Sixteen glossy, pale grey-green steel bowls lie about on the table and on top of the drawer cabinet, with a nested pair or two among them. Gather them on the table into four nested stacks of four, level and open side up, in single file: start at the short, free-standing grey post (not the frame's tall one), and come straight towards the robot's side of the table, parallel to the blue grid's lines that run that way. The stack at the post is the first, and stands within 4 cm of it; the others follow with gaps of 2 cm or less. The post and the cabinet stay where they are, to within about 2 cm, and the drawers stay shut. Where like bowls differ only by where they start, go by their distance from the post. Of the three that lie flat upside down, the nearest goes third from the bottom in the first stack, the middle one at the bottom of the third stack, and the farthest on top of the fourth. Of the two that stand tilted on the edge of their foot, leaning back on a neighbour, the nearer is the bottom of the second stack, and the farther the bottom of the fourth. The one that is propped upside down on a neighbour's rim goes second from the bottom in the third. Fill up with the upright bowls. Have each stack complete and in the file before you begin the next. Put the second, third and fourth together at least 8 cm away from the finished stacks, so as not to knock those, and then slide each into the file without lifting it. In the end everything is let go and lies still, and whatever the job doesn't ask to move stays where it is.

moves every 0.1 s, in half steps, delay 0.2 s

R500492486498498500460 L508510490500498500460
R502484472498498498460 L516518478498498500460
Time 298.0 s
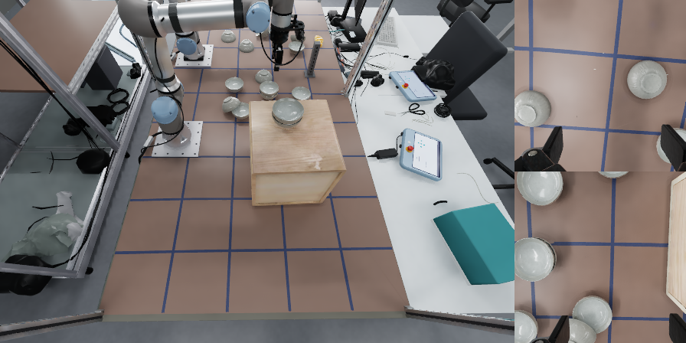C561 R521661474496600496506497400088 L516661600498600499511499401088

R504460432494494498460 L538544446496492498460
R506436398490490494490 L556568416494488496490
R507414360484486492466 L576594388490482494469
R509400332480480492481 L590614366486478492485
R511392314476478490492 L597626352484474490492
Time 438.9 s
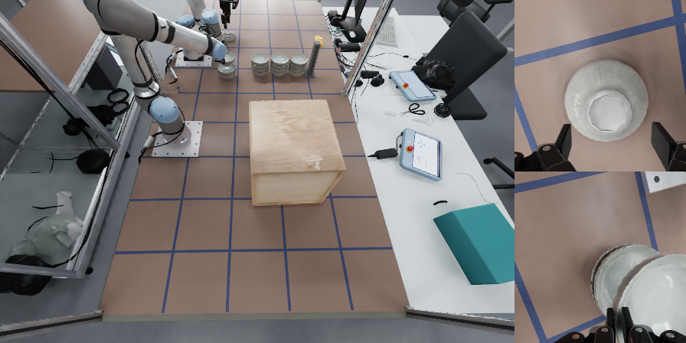C561 R449715557507596528523471593010 L445728681500600500477500403074

R498504502
hold
hold
hold
hold
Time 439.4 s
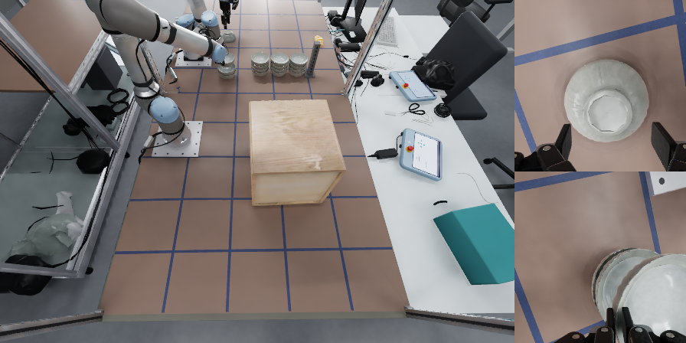C561 R449717557507596528522471593010 L445728681500600500477500403074

R500508500 L502514500
R500518498 L502528502
R500534498 L502548502
R500548498500502500490 L502560502
R502550498 L502556500
R502550498 L502548500
R502540498 L500532500
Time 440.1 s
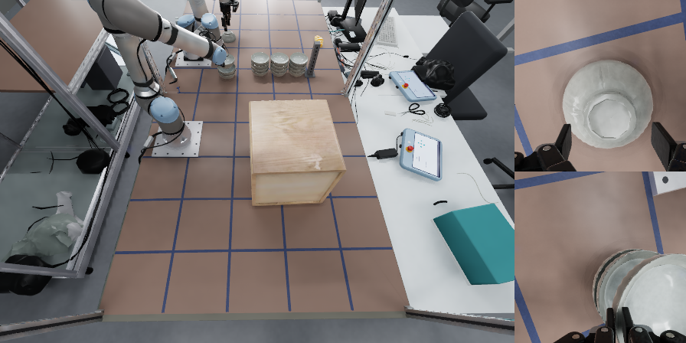C561 R448721557507596529522470593010 L445734681500600500478500403074

R502530498 L500520500
R502520498500502500521 L500510500
R502514498500502500521 L500506500
R502508498500502500521 L500502500500500500460
R502504498500500500521 L500500500500500500460
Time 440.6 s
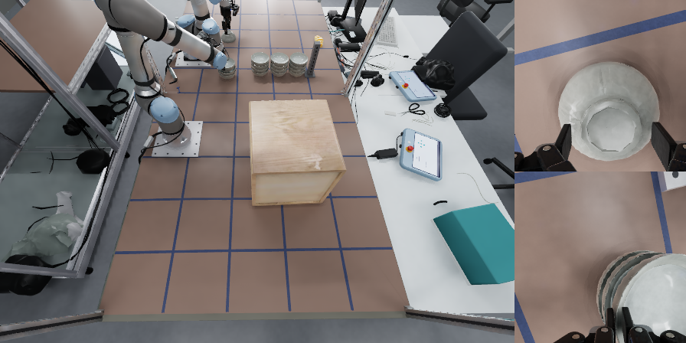C561 R448726557507595529522470593010 L445738681500600500478500403074

R502502498500500500512 L500500500500500500460
hold
L500500500500500500460
L500500500500500500460
L500500500500500500460
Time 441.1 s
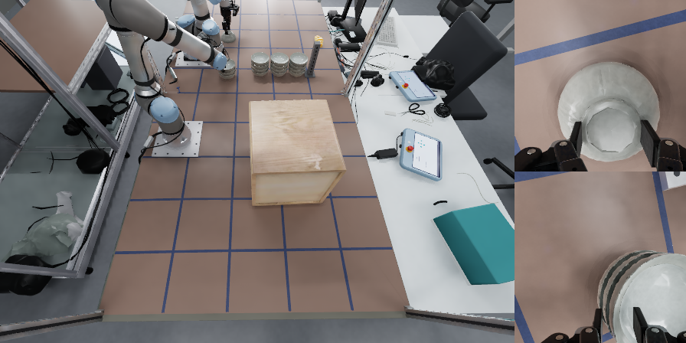C561 R448726557507595529523470593031 L445738681500600500478500403056

R500494498 L500492500500500500460
R498486496 L500484500
R498454488502502498508 L504454486494502502490
R496422480506504496508 L510426476490504506490
R504372472524514484508 L524406430476508516490
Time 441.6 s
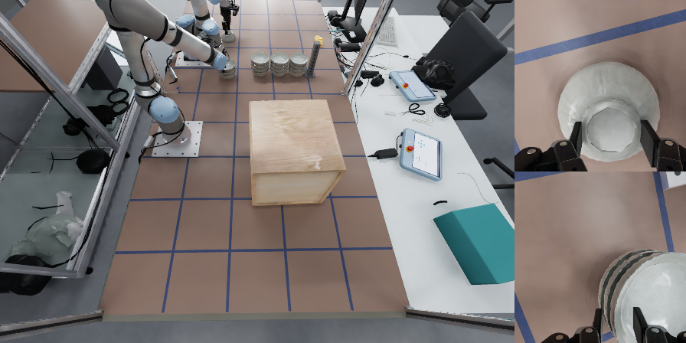C561 R449726557507595529523470593031 L445737681500600500478500403056

R514332466542524474508 L538394388464510524490
R528304466564534464500 L549394346448514534490
R540284468582542456500 L557394316436518542490
R554276474594544454500 L563398296424522548490
R562272478602544454500 L565402284416522552490
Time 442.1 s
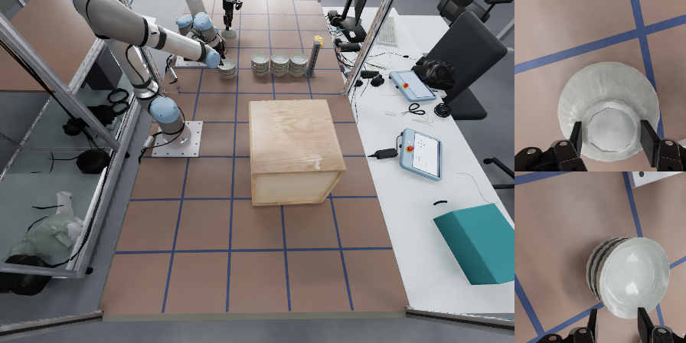C561 R451704553522587545528450582039 L450723667489598483474480406056

R574296500596538458500 L567404278408522552490
R582322518586532464500 L567406276402522554490
R578380538566522472500 L569408274400520552490
R572432552548516480500 L571410276398518552490
R556470550530508488500 L573414276398516548490
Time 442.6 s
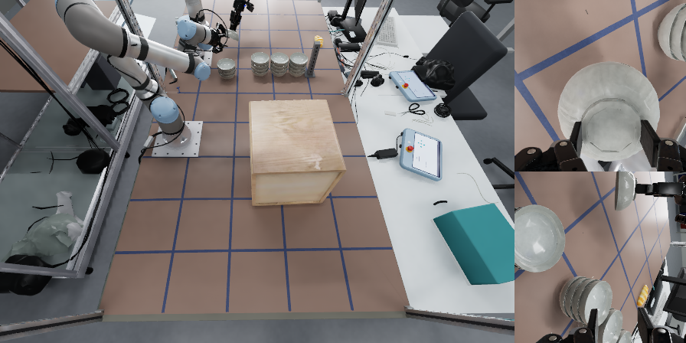C561 R462674553550550571526413543039 L460710634461574445475434430056

R542490544518504494500 L575416276398512546490
R524498530510502496500 L577418278404510544490
R514500518 L577420278408506540490
R506498510 L571428296422504534490
R502498506 L565436314434502530490
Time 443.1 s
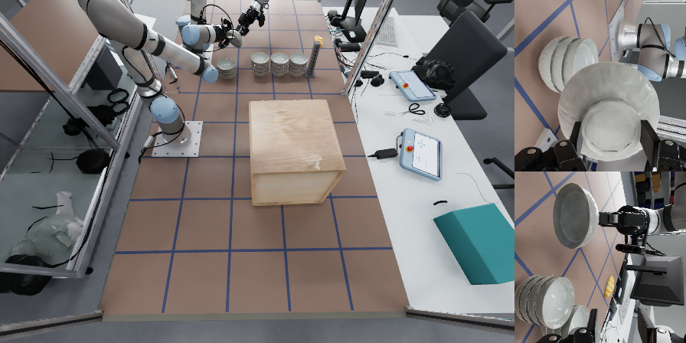C561 R469671559555538575523407530039 L471697600443525422491403476056

R500496504 L551452354452500522490
R500496502 L540464388464500516490
L528478428478498510490
L516486456488498506490
L510492478494500504490
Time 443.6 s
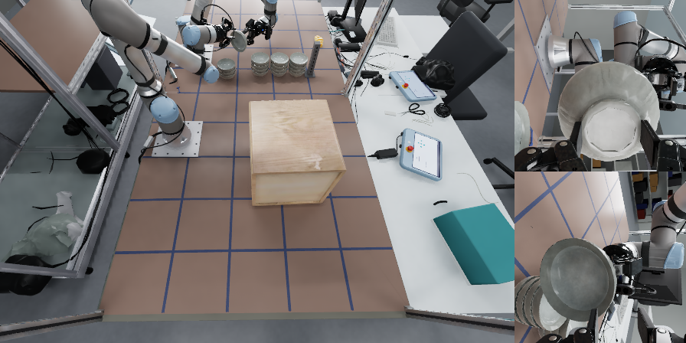C561 R469670559555537575522407530039 L479689577441494419504400504056

L506496488
L504498494
hold
hold
hold
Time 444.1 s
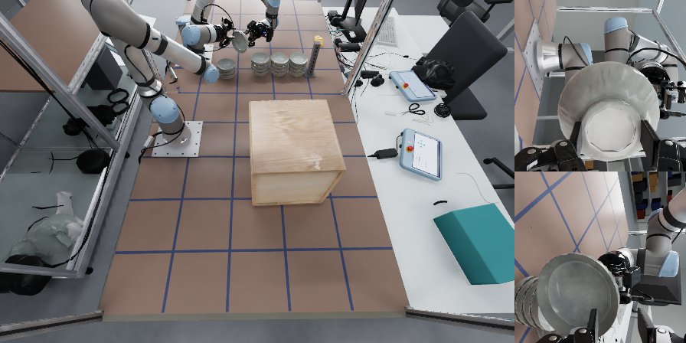C561 R470670559555537575522407530039 L480688574441491420505400507056

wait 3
R510508508
R520514516
R532522530
R542528542
R542528546
R540528548
